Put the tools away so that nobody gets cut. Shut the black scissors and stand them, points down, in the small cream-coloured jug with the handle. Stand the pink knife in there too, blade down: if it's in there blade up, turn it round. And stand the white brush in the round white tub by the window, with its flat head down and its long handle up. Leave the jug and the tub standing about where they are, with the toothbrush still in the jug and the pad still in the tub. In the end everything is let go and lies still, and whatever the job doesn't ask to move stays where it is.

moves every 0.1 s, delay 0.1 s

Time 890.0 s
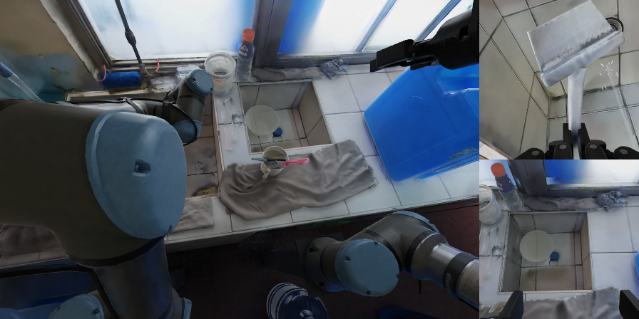C566 R583579339492586550599501514087 L437677366441580514484505401009

L536440539521528512492
L535440538522529511492
L535442536524530508492
L535445535524530506492
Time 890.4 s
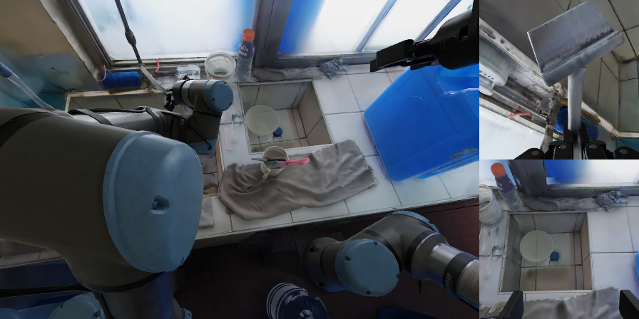C566 R583579339492586550599501514087 L450654381443561555449525418009

L535448532523530503492
L534448531523530502492
L531452528522529500492
L530455527521528499492
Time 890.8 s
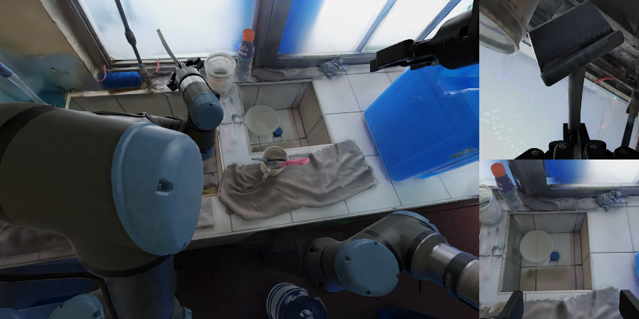C566 R583579339492586550599501514087 L462634393469537587422543454009

L522468519515521498492
L516477514510515498492
L507491506505507499492
L503497503502503500492
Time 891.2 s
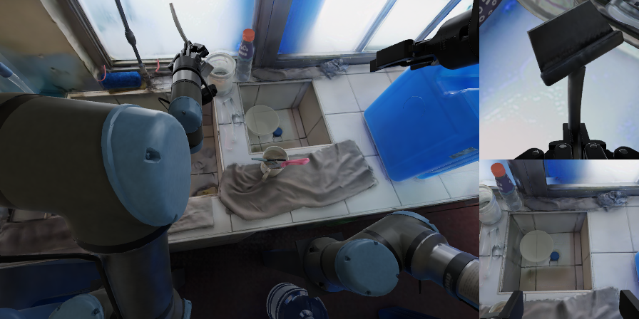C566 R583579339492586550599501514087 L470622400493520598415550483009

hold
hold
hold
hold
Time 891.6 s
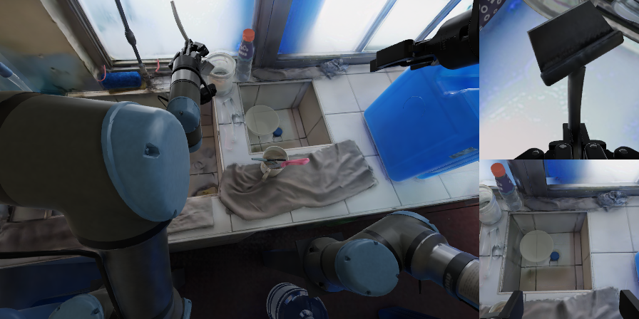C566 R583579339492586550599501514087 L470622400494519598415550485009

L504499508501501500492
L508499515502502500492
L518498532505505499492
L524498543507507499492
L525508544507507499492
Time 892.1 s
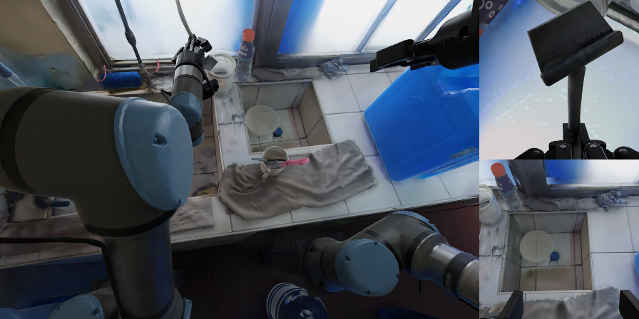C566 R583579339492586550599501514087 L474621408498515599415551490009

L521520537506506500492
L512536520503504500492
L505543509
L500541500
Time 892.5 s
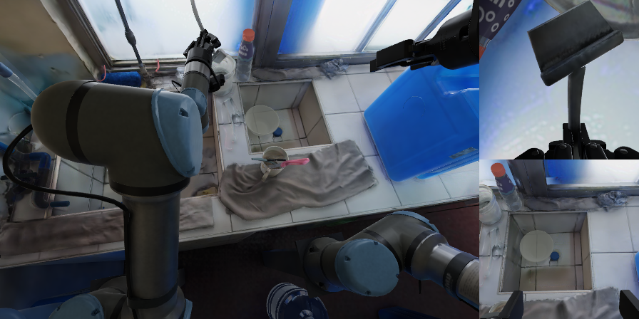C566 R583579339492586550599501514087 L480629419505509600414552500009

L500534500
L500523500
L500520500
L500511500
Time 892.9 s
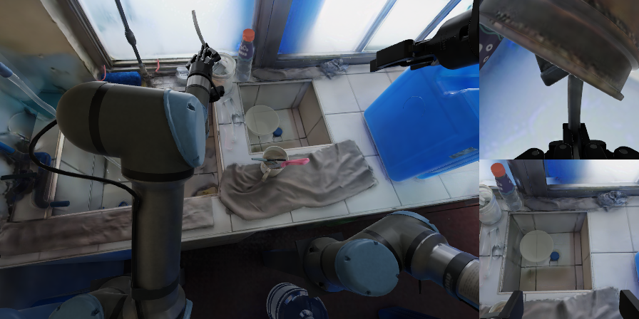C566 R583579339492586550599501514087 L480640419505509599414552500009

L500505500
hold
hold
L500500500500500500540
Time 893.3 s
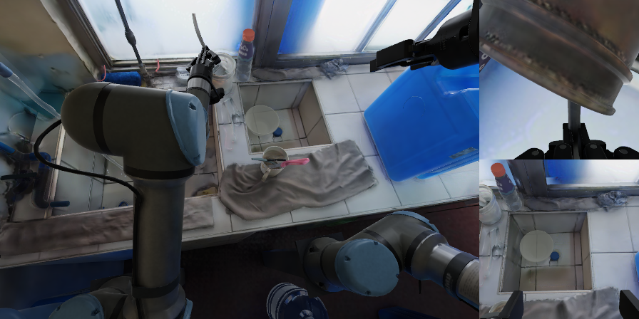C566 R583579339492586550599501514087 L480642419505509599414552500009

L500500500500500500540
L500500500500500500540
L500500500500500500540
L500500500500500500531
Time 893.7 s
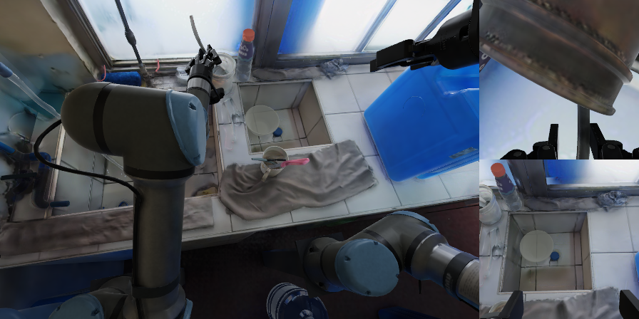C566 R583579339492586550599501514087 L480642419505509599414552500038

L500500500500500500519
L500500500500500500507
hold
hold
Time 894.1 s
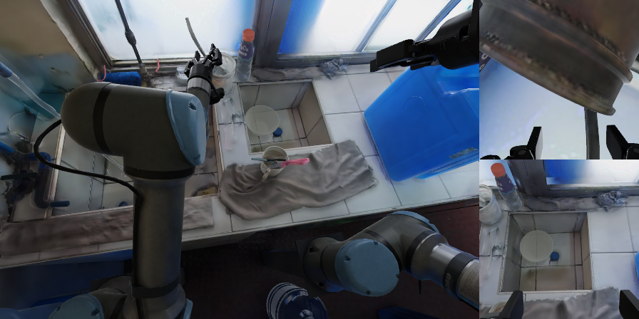C566 R583579339492586550599501514087 L480642419505509599414552500063

L500499491
L499498483
L498494463
L497491449
L497484440
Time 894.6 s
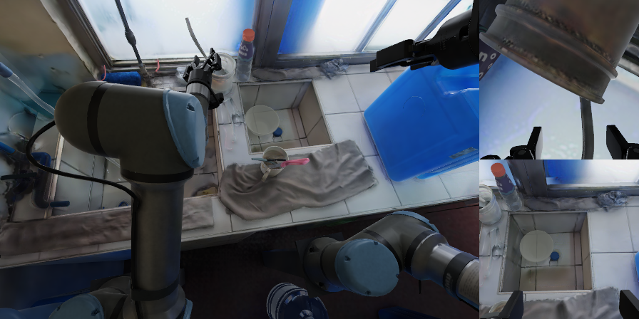C566 R583579339492586550599501514087 L480642411505509599414552500063

L497479443
L498480457
L499485469
L500493486
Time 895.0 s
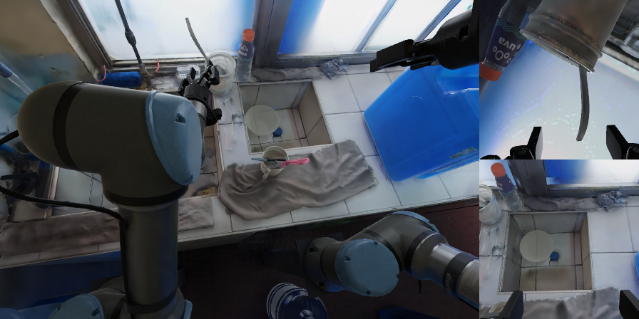C566 R583579339492586550599501514087 L479636392505509599414552500063

L500496494
hold
hold
hold
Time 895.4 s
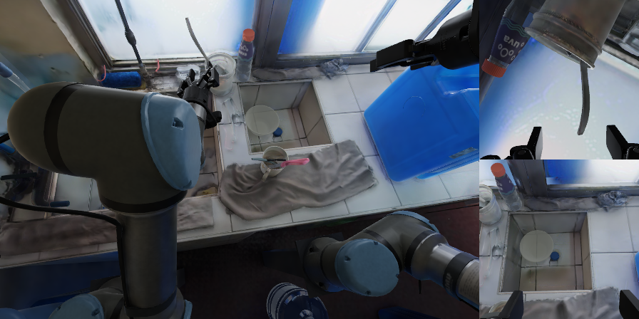C566 R583579339492586550599501514087 L479634389505509599414552500063

hold
hold
hold
hold
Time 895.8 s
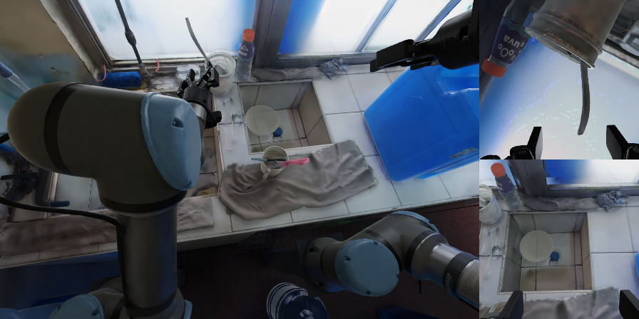C566 R583579339492586550599501514087 L479634389505509599414552500063

hold
hold
hold
hold
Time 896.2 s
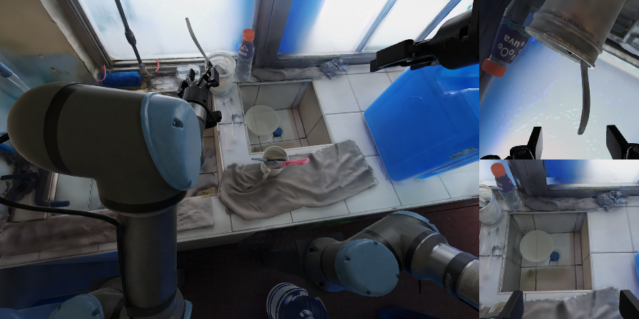C566 R583579339492586550599501514087 L479634390505509599414552500063

hold
hold
hold
hold
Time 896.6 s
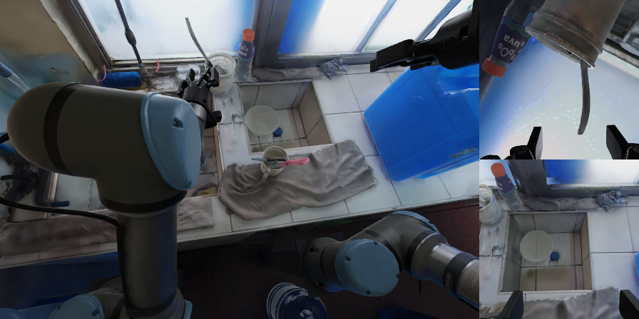C566 R583579339492586550599501514087 L479634390505509599414552500063

done
